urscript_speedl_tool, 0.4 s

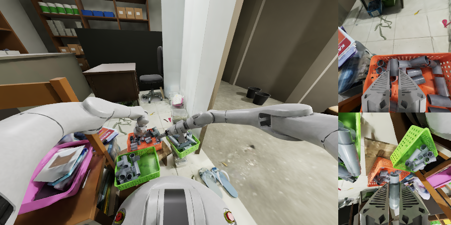R -73 562 529, -76 62 21, -50 -34 -79, 36. L -280 674 635, -32 89 32, 92 20 34, 28. Base. Camera 759, 0 54 84, 100 0 0

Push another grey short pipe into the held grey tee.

speedl(in_tool([0.000, 0.000, 0.000, 0.00, 0.00, 0.00]), a=5) # right
rq_move(255) # right
speedl(in_tool([-0.034, 0.005, -0.161, -0.17, -0.06, 0.24]), a=5) # left
rq_move(255) # left
set_base([0.000, 0.000, 0.000])
